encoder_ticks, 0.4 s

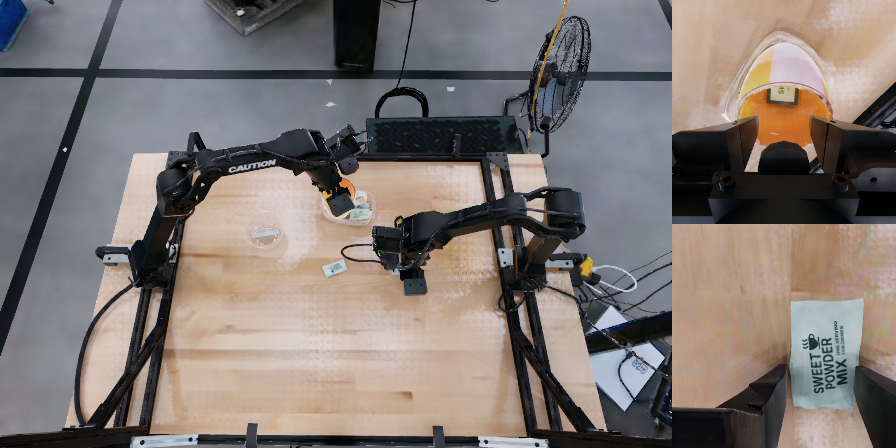R joints -6 101 54 -42 0 -9, 32 -180 12, 1 0 -100, 100 4 1, 33. L joints 25 125 108 -54 0 1, 201 1 112, 13 -32 -94, 92 39 0, 45. Camera -302 6 1020, 41 0 -91, 1 -100 0
1985,3203,2662,1569,2045,1949,33,2332,3469,3279,1436,2050,2064,45

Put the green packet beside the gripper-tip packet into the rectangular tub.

1984,3202,2662,1569,2045,1949,28,2332,3458,3299,1406,2050,2062,44
